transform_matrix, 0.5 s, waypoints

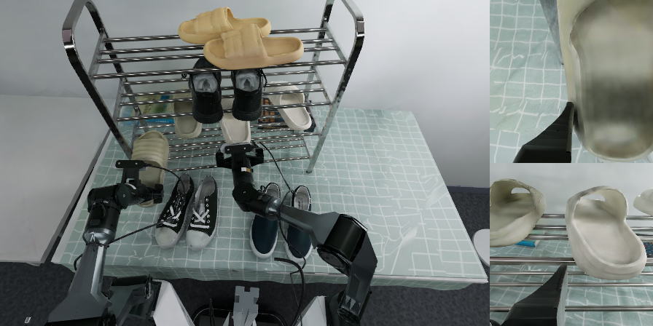R 417 40 241, 96 14 -25, 15 -99 4, 94. L 257 310 195, 52 1 -85, 3 -100 0, 85. Camera -113 10 907, 57 1 -82, 5 -100 3
right matrix: 0.244 0.153 0.958 0.417 0.076 -0.987 0.138 0.040 0.967 0.039 -0.253 0.241; gripper: 0.094
left matrix: 0.850 0.034 0.525 0.257 0.032 -0.999 0.014 0.310 0.525 0.004 -0.851 0.195; gripper: 0.085

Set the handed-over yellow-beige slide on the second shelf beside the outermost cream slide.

right matrix: 0.335 0.258 0.906 0.320 -0.153 -0.934 0.323 0.032 0.930 -0.247 -0.273 0.245; gripper: 0.095
left matrix: 0.860 0.117 0.497 0.252 0.199 -0.973 -0.116 0.272 0.470 0.199 -0.860 0.214; gripper: 0.075
